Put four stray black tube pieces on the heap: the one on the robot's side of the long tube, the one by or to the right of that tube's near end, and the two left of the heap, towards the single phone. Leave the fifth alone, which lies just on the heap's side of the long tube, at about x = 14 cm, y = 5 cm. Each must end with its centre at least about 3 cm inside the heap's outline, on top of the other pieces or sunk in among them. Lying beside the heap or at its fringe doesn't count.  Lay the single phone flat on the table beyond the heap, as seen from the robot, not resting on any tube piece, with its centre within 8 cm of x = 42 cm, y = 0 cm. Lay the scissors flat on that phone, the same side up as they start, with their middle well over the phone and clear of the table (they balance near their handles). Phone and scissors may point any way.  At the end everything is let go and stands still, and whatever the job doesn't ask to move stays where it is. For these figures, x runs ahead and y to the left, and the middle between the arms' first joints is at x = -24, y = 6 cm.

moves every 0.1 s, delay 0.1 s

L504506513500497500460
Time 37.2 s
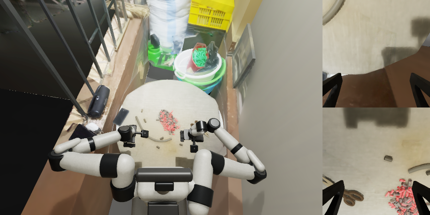C559 R550774354497600498400497500089e611716295 L461773354500600500500500400089e406685301

L509513525500494499460
L510513522500495499470
L513514518498496499491
L512515524499495499500e514517526
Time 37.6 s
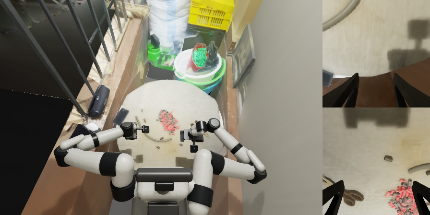C559 R550774354497600498400497500089e611716295 L462776362500600501506501400045e408691307

L513517531499494499500e517520528
L511510520500496500500
L513509521500497499500
L513514524499496499500
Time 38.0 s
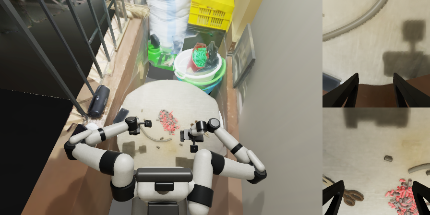C559 R550774354497600498400497500089e611716295 L465781372501600501513501401045e413697316

L513517531499494499500
L512511517499497499500
L512511517499497500500
L512514524499495500500
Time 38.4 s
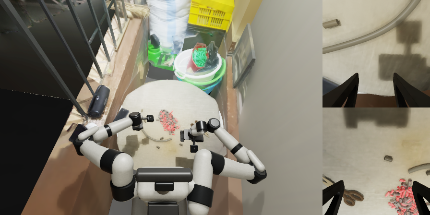C559 R550774354497600498400497500089e611716295 L468786382501600501519501402045e419704322

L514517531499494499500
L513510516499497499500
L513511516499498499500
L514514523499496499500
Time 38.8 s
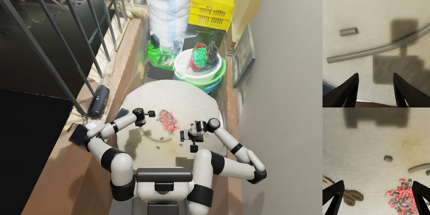C559 R550774354497600498400497500089e611716295 L470791392501600501526501403045e426709328

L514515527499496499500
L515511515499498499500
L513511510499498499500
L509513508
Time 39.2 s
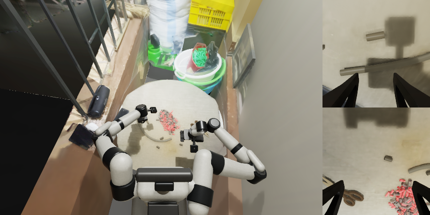C559 R550774354497600498400497500089e611716295 L473796401501600501532501405045e434714332

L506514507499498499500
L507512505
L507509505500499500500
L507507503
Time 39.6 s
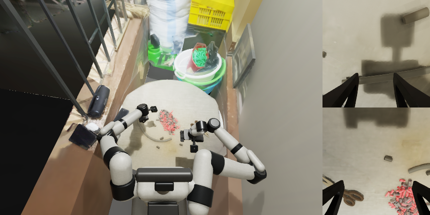C559 R550774354497600498400497500089e611716295 L474800404502600501534500406045e438716334

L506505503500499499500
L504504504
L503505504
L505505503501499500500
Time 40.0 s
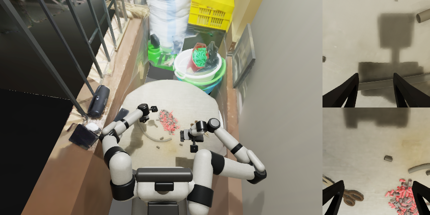C559 R550774354497600498400497500089e611716295 L475802405502600500536499407045e441718335

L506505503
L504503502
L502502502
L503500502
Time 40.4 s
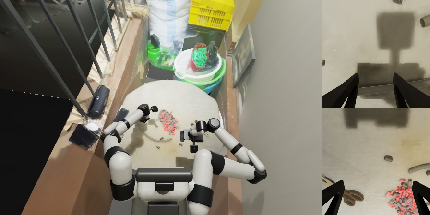C559 R550774354497600498400497500089e611716295 L475804406502600501537500407045e442719335

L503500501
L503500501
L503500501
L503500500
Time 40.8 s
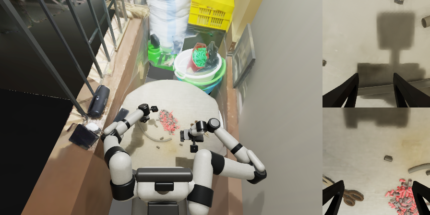C559 R550774354497600498400497500089e611716295 L475804406502600501537500407045e443719335

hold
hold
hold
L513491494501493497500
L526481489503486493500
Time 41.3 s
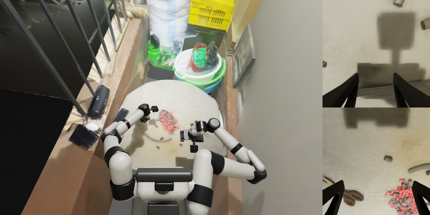C559 R550774354497600498400497500089e611716295 L476804406502600502539501408045e443720335

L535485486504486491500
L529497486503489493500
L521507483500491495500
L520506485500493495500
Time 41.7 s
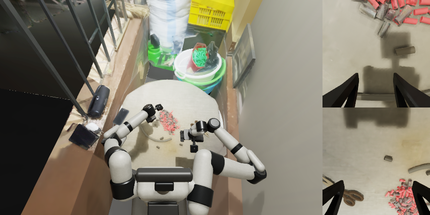C559 R550774354497600498400497500089e611716295 L487798404510599510552503415045e442725333

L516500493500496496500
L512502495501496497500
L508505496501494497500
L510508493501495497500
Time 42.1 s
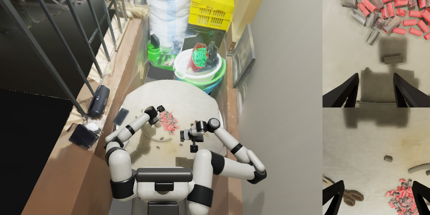C559 R550774354497600498400497500089e611716295 L492800400513598513560502420045e444733330

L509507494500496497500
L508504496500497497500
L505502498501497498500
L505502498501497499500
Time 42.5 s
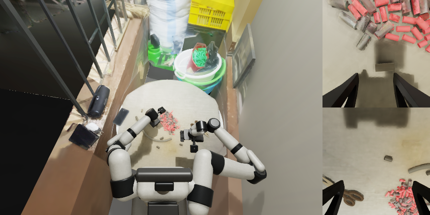C559 R550774354497600498400497500089e611716295 L496803399516598514564500423045e446738327

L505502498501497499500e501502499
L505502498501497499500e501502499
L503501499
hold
